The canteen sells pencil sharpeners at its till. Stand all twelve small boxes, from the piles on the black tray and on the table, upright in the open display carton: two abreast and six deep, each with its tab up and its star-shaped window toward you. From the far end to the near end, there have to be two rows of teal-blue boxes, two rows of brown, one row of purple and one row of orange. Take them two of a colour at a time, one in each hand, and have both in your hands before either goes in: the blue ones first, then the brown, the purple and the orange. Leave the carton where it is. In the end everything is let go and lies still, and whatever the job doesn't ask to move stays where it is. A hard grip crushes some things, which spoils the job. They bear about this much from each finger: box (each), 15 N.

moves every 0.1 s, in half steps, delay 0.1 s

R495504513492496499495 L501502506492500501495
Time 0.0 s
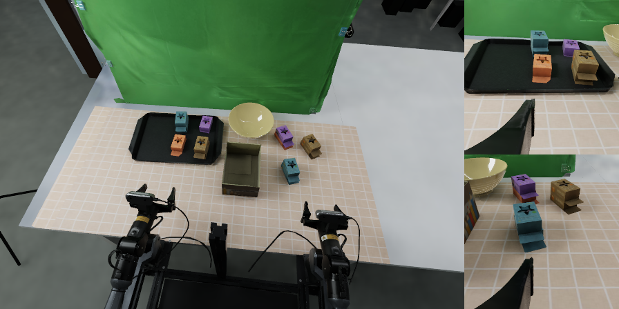C556 R584708333513531594599498487100 L440702351518525595598495483100

R492510523482492500495 L499502512484498502495
R486512542477488496495 L501502524478498502495
R484506556477486494495 L501494532476498503495
R480504573481484494495 L503494544474496503495
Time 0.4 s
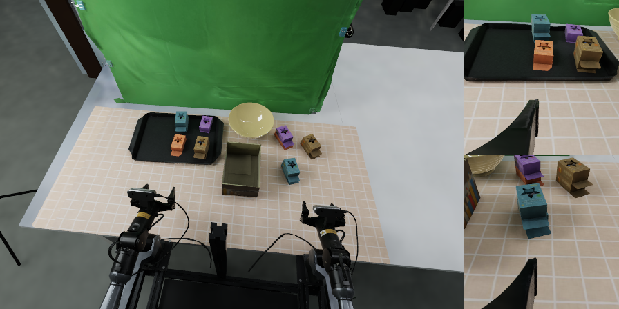C556 R582713337508546589600498492092 L441705353517539591599495484092

R477506583483482492495 L502494554474496503495
R472510592489482493495 L503496566474496503495
R470514598493482495495 L504500576476496501495
R470516598500482500495 L506502588482496500495
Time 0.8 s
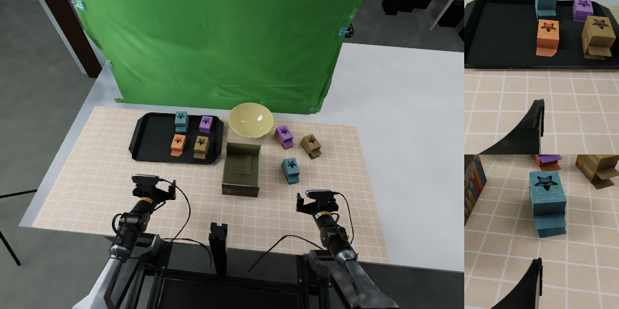C556 R578717350502557582600494501085 L441706362514556582599495487085

R468518598502484504495 L506506596486496500495
R467514588507484507495 L508506606492496501495
R474512579507488507495 L506508612496494500495
R484502552507492507495 L505510620502494502495
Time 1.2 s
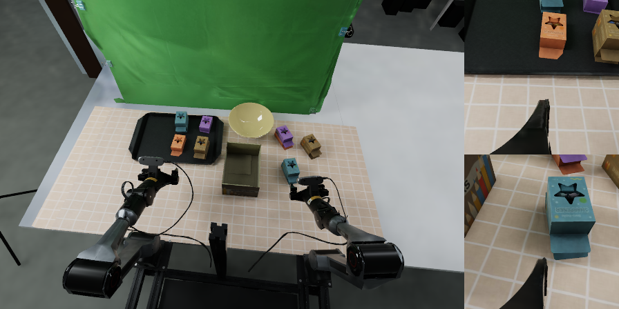C556 R573723364493558581599497511077 L442710380511564576599495489077

R491496529506496503495 L506512624508492501500
R498494514 L508514626510492503500
R499494510 L510512628514494502500
R499492510 L510512626514494502500
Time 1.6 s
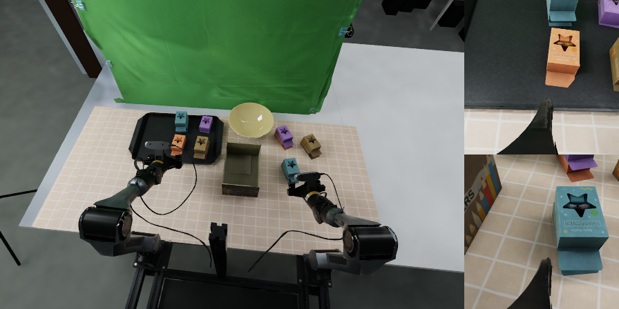C556 R573723366492557582599498512074 L443715399507563577600498492075

R499492510 L510514624514492502500
R499494508 L511514618514494502500
R500496504 L510514614514494502500
L510512606512494501500
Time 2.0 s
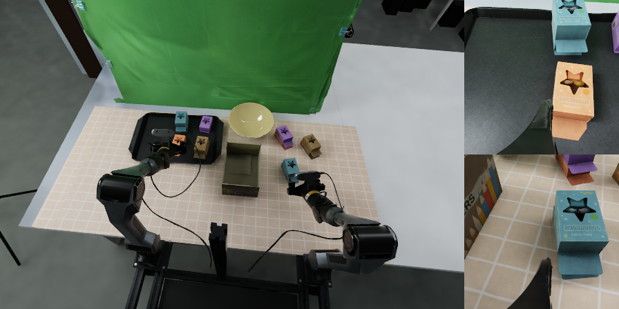C556 R573723367491556582599498512074 L444719416504560580600500495075

L509510600512494501500
L508508590512494501500
L509508582512496501500
L507504568510496499500
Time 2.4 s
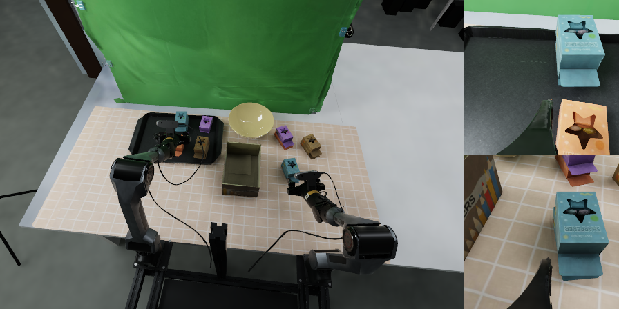C556 R573723367492556582599498512074 L445723430501556583600501498075

L509502559510496499500
L506498538508498499500
L504496522506498499500
L503492512
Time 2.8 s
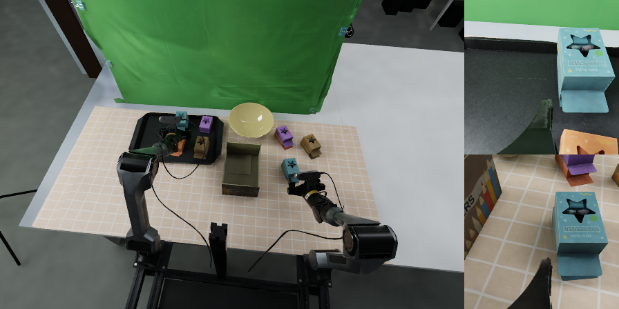C556 R573723367492556582599498512074 L445724436501555584600501498075

L503490510
L503490510
L503490510
L503492508
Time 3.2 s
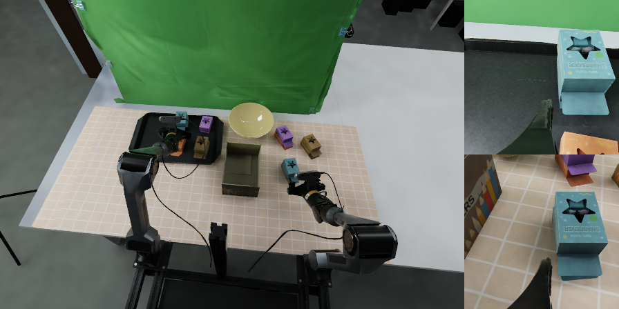C556 R573723367492556582599498512074 L446724437500553585600501499075

L502496504
hold
hold
hold
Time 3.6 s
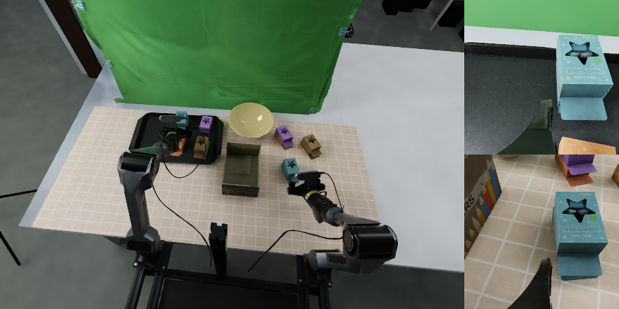C556 R573723367492556582599498512074 L446723438500553585600501499075

R498510516 L502508518
R496520533502500500500 L504514534502500500500
R495530545 L503524544
R493532547 L501532544
R492530541 L500530538
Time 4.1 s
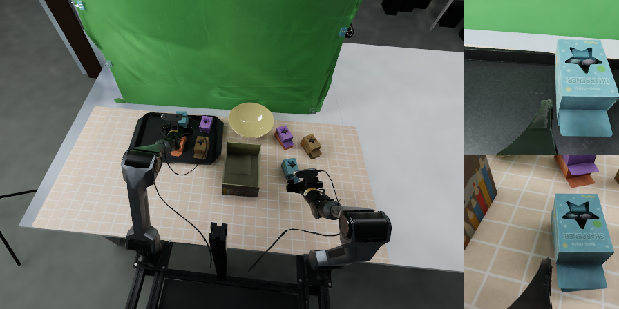C556 R573727373492556583599497512074 L447727444500552585600501499075

R492526533 L498524532
R494518523500500502495 L496516523500500500495
R496512515500500502495 L496510517500500500495
R495508507500500502495 L495506507500500500495
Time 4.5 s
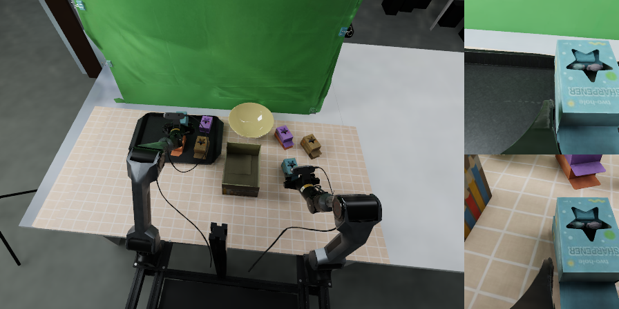C556 R572730378492555583599497512070 L448730449500552586600501499071

R494506503500500500495 L494504503500500500495
R496504500500500500495 L494502501500500500495
R498502500500500500495 L494500501500500500495
R498502500498500502495 L494498501500500500495
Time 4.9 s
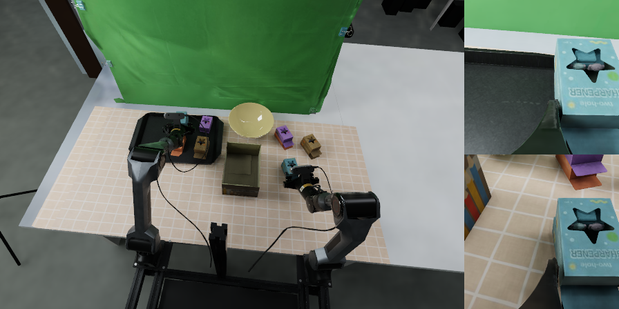C556 R572731378492555583599497512063 L448731449500552585600500499064

R496502500498500502495 L494498501500500502495
R496502500498500502495 L494498501500500502495
R498504498498500500495 L496498500500500500495
R498504496498500500495 L498500500500500500495
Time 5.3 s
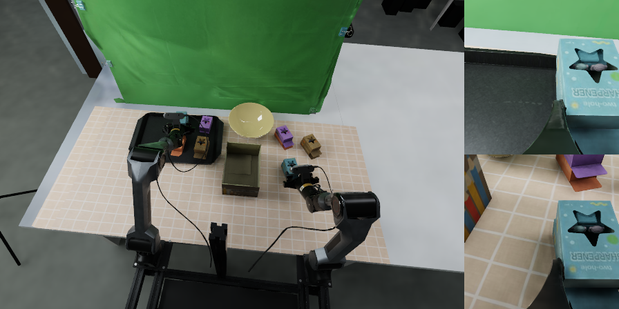C556 R572731378492555583599497512056 L447731449500552585600500500056

R500504498498500500495 L500500500500500500495
R500504498498500500495 L500500500500500500495
R502504498498500500495 L500500500500500500495
R502502498498500500495 L502500500500500500495
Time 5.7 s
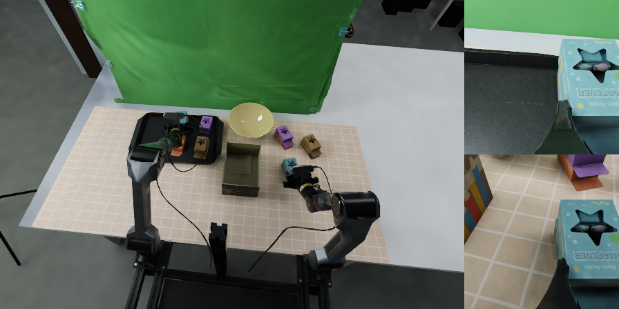C556 R571731378491555583599498512049 L447731449500552585600501499049

R500502498500500500495 L500500500500500500495
R500502498500500500495 L500500500500500500495
hold
hold
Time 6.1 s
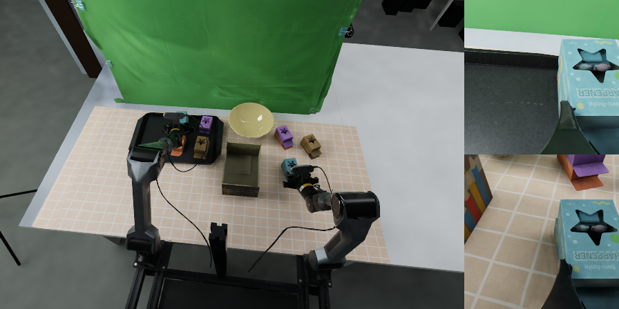C556 R571731378491555583599498512046 L447731449500552585600501499046

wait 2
R500486498500500500495 L500486500500500500495
R500472498500500500507 L500472498500500500507
R500454498 L500452498
R498436502 L502436498502502498500
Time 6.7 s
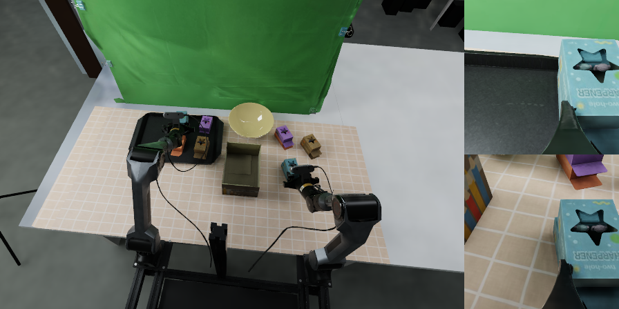C556 R572729377492557582599498511045 L447729449500552585600502499045

R499448506 L502450500
R499468506 L500472500
R498482504 L500490498
R498484504 L500496496
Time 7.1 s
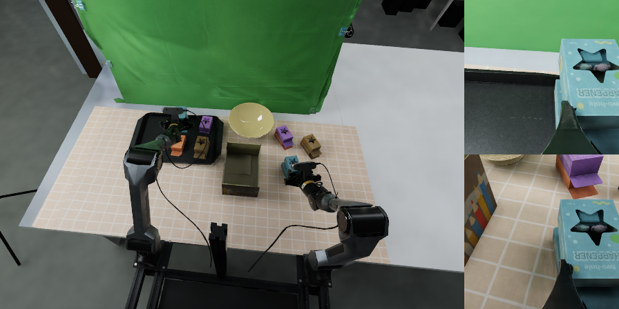C556 R572724377492557582599498511045 L447723449501551586600502498045

R499484506506500499500 L500496498
R499484506506500499500 L500496498
R499486506 L500496498
R501490506 L500496498
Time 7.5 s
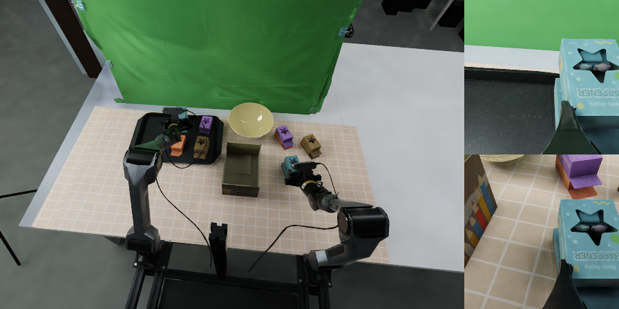C556 R572723377492556583599498511045 L447722449501551586600501498045

R500494504
R500496502
hold
hold
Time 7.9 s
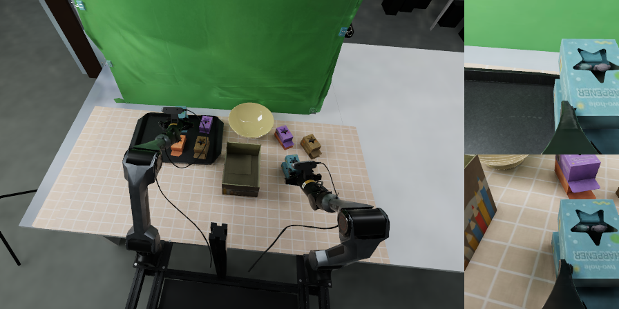C556 R572722378492556583599497511045 L447722449501551586600501498045

hold
hold
R491486507503490490500 L507496491499510512500
R483476512506480477500 L514490480497522525500
R474464519506468461500 L523486467496536541500
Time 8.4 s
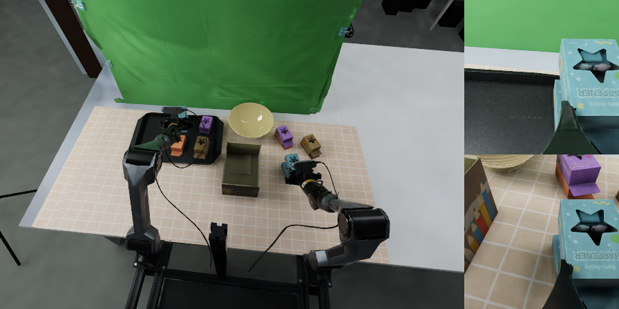C556 R570719380491553584598491516045 L448720448503551586600506493045

R468462520504462449500 L530484459496546553500
R462458520503454437500 L537482448495556565500
R458454521505450431500 L540480441494564571500
R454452521506444423500 L547480432493572579500
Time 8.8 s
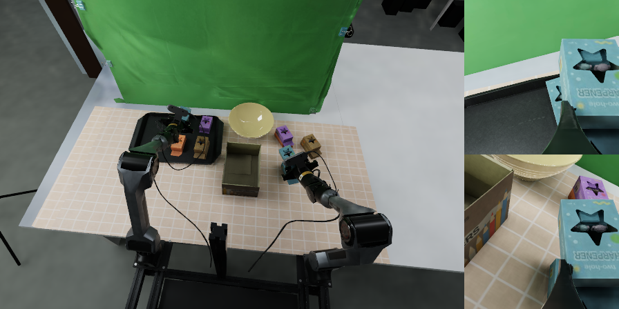C556 R565711384487552584586464536045 L451716441509555583588534468045

R450452522507440415500 L550480428491578583500
R448454522506438409500 L550478422494582591500
R446456522506436405500 L549478418496586595500
R446460522505436401500 L549480414499588599500
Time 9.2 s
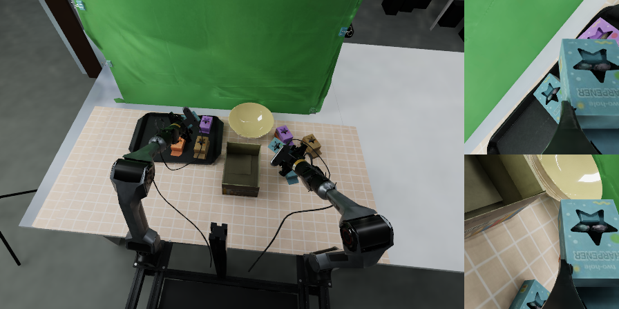C556 R556701389482554582542429556045 L459709430517563576542565436045

R446470522503434397500 L547480412501590602500
R446484520499434396500 L543482413505590602500
R445494516496434394500 L539484415507590604500
R447502514495436396500 L537484417509588602500
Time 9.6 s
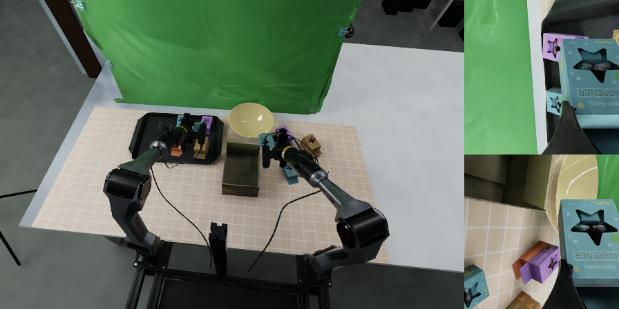C556 R543693394482562576466424555045 L467703415517571568459568439045

R451506515495436396500 L535486420511586599500
R457514513495440400500 L530488426512582593500
R461518512494442404500 L527488431512578589500
R469522509492450412500 L522490439513570583500
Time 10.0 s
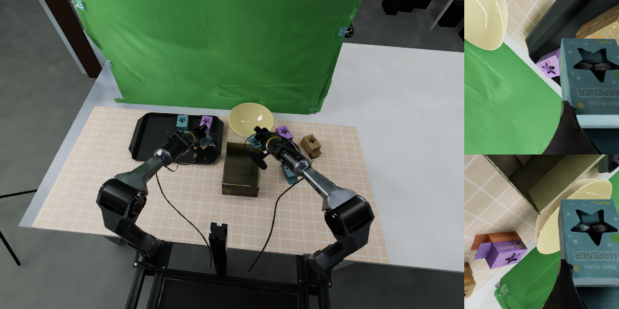C556 R535692397489569571421451536045 L473699404513573567414542470045

R473522509491456418500 L518492444512564577500
R481522506490464431500 L515496454511552565500
R487522506491468439500 L512498460510544557500
R500518502493482458500 L505502475506528538500
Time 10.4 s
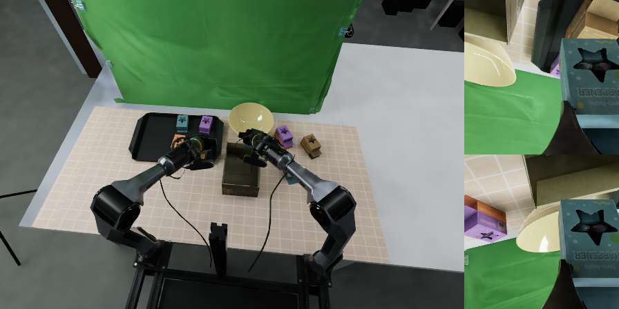C556 R528693399498574567402485513045 L477696396509572569401510503045

R508516501495494476500 L499506488502516522500
R514512500496500486500 L495508494501506512500
R514510500497502490500 L496510496499504508500
R514510500497504492500 L498510496499502506500
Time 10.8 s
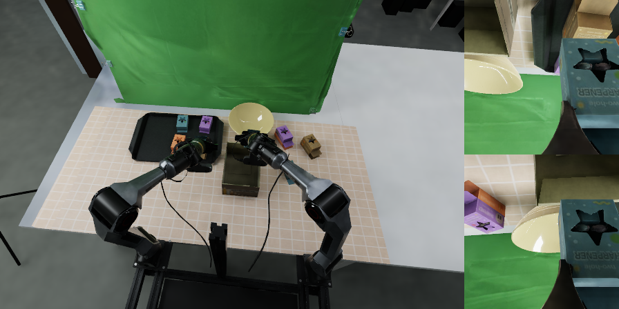C556 R527694399500575566401493509045 L477695395508571570400503509045

R514512500497504492500 L498510496499502506500
R512510499497504494500 L498508496
R508506499 L498506498
R504502500 L500504500
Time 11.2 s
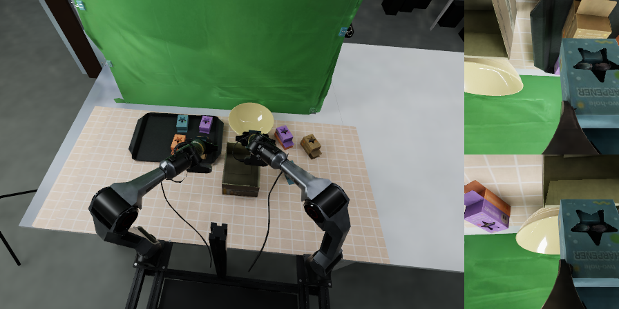C556 R529695399504575565401496510045 L477696395508571570400502509045

hold
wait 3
R498498500
hold
R496504500
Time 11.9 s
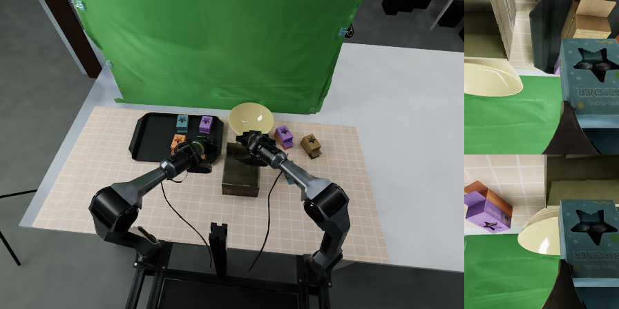C556 R529695399504576565401496510045 L477696395507571570400501509045

R496510500500498500500
R494528503496498500500
R492544503494498499500
R490568505490498497500
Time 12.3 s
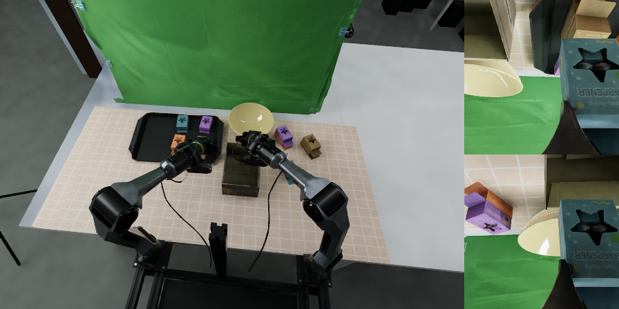C556 R528697399505576564401497510045 L477696395507571570400501509045

R491586507485498496500
R495596509483498494500
R497596508483498496500
R499586510488498497500
